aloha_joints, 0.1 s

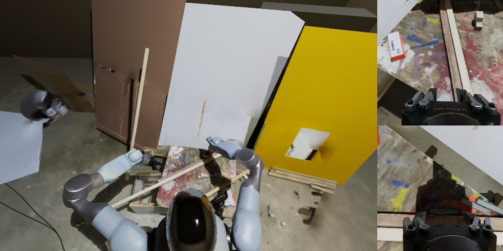R joints 34 66 -105 58 117 -40 -1, 658 -197 33, 23 11 -97, 44 -90 0, 73. L joints -44 -34 98 -91 -58 19 40, 505 197 132, 13 -48 -87, -96 -26 0, 36. Camera -49 10 1250, 66 -3 -75, -5 -100 0
[-0.771, -0.593, 1.707, -1.589, -1.015, 0.336, 0.701, 0.35, 0.588, 1.152, -1.825, 1.016, 2.034, -0.697, -0.024, 0.70]

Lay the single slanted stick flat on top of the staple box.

[-0.771, -0.593, 1.707, -1.589, -1.015, 0.336, 0.701, 0.36, 0.552, 1.171, -1.815, 0.979, 2.066, -0.690, 0.008, 0.70]
